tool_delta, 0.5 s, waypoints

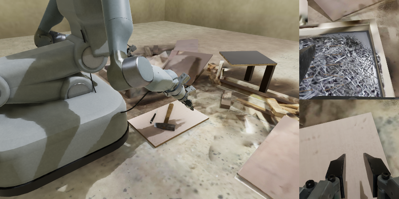R 242 592 926, 53 78 34, 47 7 -88, 23. L -67 459 1350, 68 61 41, 50 3 -87, 101. Camera 685, 0 50 87, 100 0 0

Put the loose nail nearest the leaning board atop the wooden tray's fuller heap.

R564660583450509555501
